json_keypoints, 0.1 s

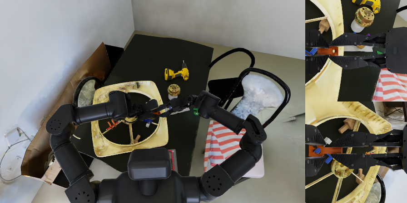R 479 -72 211, 6 73 -68, 92 24 33, 24. L 461 -37 232, 41 -42 -81, -91 -23 -34, 14. Camera -105 -22 1185, 57 -1 -82, -4 -100 -2
{"right": {"points": [472.0, -159.5, 293.0, 458.8, -77.4, 203.8, 498.9, -67.1, 218.1]}, "left": {"points": [411.8, 13.9, 329.4, 445.6, -40.7, 226.7, 476.4, -32.8, 238.2]}}

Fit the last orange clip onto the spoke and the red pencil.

{"right": {"points": [472.0, -159.1, 293.3, 469.6, -74.2, 207.9, 488.1, -69.5, 214.5]}, "left": {"points": [411.8, 14.0, 329.8, 451.9, -38.8, 229.3, 470.1, -34.1, 236.1]}}
